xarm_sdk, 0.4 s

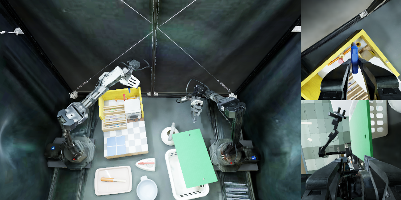R 179 -259 169, -97 22 -13, 13 -2 -99, 36. L 351 136 286, 25 -15 -96, -50 -87 1, 12. Camera -218 11 1244, 44 0 -90, 2 -100 0
right.set_servo_cartesian([178.8, -259.0, 168.7, -97.7, -0.7, 77.0])
right.set_gripper_position(510)
left.set_servo_cartesian([351.2, 135.7, 285.5, 179.4, -17.0, -29.5])
left.set_gripper_position(166)

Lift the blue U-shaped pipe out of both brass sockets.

right.set_servo_cartesian([178.6, -259.1, 168.7, -97.7, -0.6, 77.1])
right.set_gripper_position(505)
left.set_servo_cartesian([375.6, 146.3, 244.5, 179.5, -16.2, -29.6])
left.set_gripper_position(0)
